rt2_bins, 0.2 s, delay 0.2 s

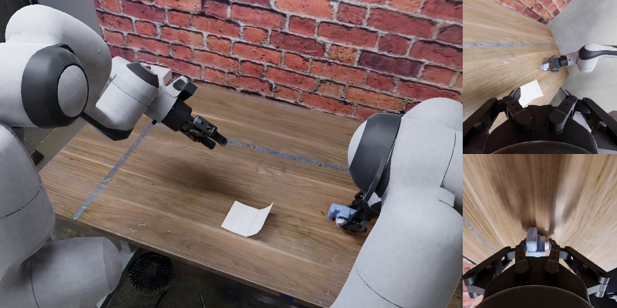R 555 -223 35, 15 45 -88, -99 2 -16, 46. L 519 146 225, 10 -80 -59, -43 -56 70, 85. Camera -221 -169 981, 67 25 -70, 35 -94 0

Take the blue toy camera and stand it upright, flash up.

0 128 128 128 128 128 128 237 128 128 128 128 128 128 0
